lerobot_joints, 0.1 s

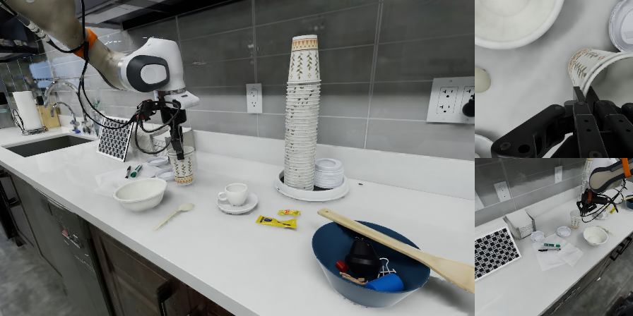R joints 16 19 -13 -110 11 134 41, 638 53 118, 7 8 -99, 70 71 11, 7. Camera 146 -567 361, 75 58 -33, 59 -80 -6
{"j1.pos": 15.7, "j2.pos": 18.8, "j3.pos": -13.1, "j4.pos": -109.6, "j5.pos": 11.0, "j6.pos": 133.6, "j7.pos": 41.4, "grip.pos": 7}

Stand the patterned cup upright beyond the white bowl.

{"j1.pos": 15.2, "j2.pos": 19.5, "j3.pos": -12.9, "j4.pos": -109.4, "j5.pos": 11.9, "j6.pos": 134.9, "j7.pos": 40.5, "grip.pos": 0}
